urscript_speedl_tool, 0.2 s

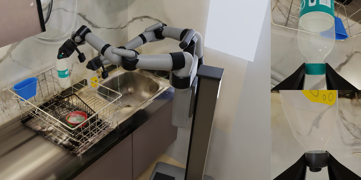R -293 959 1676, -72 53 45, -53 0 -85, 31. L -416 791 1491, -70 71 11, -18 -2 -98, 30. Camera 1174, 0 56 83, 100 0 0

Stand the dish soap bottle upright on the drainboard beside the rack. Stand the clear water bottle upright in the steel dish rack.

speedl(in_tool([-0.027, 0.146, 0.129, -0.19, 0.00, -0.11]), a=5) # right
rq_move(255) # right
speedl(in_tool([0.079, 0.034, 0.238, 0.03, -0.06, 0.03]), a=5) # left
rq_move(255) # left
